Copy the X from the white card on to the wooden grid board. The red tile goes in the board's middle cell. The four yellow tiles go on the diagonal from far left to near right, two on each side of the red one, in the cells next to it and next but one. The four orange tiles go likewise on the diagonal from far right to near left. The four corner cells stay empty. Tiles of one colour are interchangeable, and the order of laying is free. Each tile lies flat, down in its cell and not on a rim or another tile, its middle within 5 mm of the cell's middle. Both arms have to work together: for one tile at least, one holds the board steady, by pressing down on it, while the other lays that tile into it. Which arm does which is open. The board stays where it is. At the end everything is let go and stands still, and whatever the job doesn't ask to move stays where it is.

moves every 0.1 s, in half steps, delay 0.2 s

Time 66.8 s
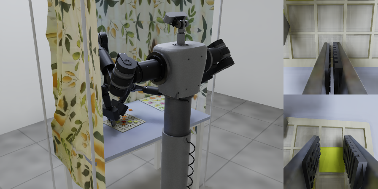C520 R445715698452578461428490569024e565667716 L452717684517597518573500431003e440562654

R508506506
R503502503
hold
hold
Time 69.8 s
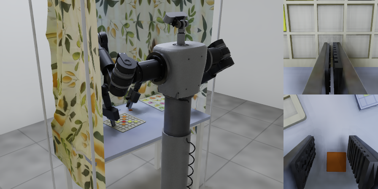C520 R474713754460590485464500593034e582670741 L452717684517597518573500431003e440562654

hold
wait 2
R502510507
R505520512
R506520508
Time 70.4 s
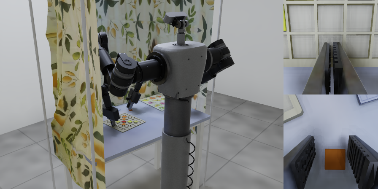C520 R475714755460590485464500593034e583670741 L452717684517597518573500431003e440562654

R504516501
R503510500500502500495
R501506498500502500495
R500502500500500500490
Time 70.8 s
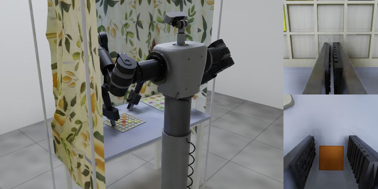C520 R475717756460590485464500593033e584671741 L452717684517597518573500431003e440562654

R500500500500500500490
R500502500500500500491
R498500499500500500493
R500500500500500500495
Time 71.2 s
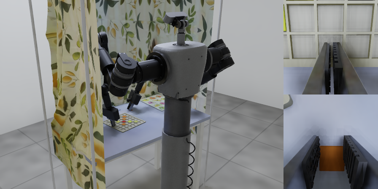C520 R475718756459590485465500594024e584671741 L452717684517597518573500431003e440562654

R498484499500500500495
R496468499500500500505
R494472492502498501500
R495482485502496501500
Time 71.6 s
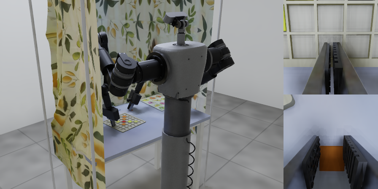C520 R476716756460590484465501594024e584671741 L452717684517597518573500431003e440562654

R493486462500492503500
R490484444500488506500
R487486423501486508500
R486490409501484508500
